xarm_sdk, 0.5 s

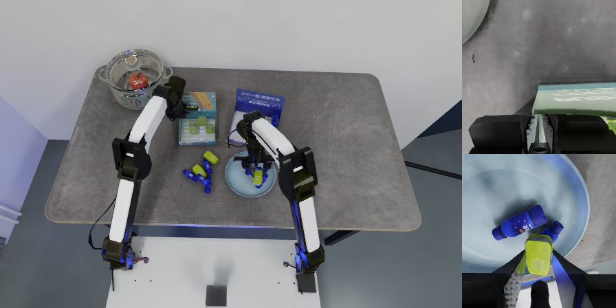R 304 -148 50, -38 -15 -91, -12 -97 21, 31. L 561 172 59, 34 0 -94, 3 -100 1, 2. Camera -106 -33 981, 47 -1 -88, 2 -100 2
right.set_servo_cartesian([304.1, -147.5, 49.5, 167.2, 20.5, -11.3])
right.set_gripper_position(299)
left.set_servo_cartesian([561.2, 172.2, 58.7, 179.5, -19.8, 2.0])
left.set_gripper_position(18)

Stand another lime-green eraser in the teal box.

right.set_servo_cartesian([349.4, -59.8, 88.9, 172.1, -22.4, 10.6])
right.set_gripper_position(177)
left.set_servo_cartesian([561.3, 172.2, 58.8, 179.5, -19.9, 2.0])
left.set_gripper_position(2)
